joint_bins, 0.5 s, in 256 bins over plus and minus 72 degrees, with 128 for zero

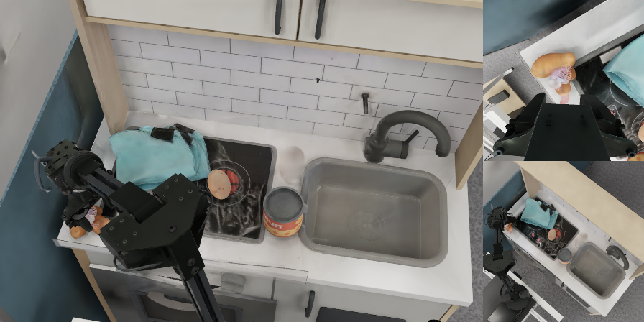R joints 50 16 15 -3 62 -8, 217 240 129, 3 -7 -100, 86 -51 6, 42. Camera -196 -37 951, 54 7 -84, 12 -99 0

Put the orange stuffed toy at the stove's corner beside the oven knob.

130 129 116 128 138 131 255
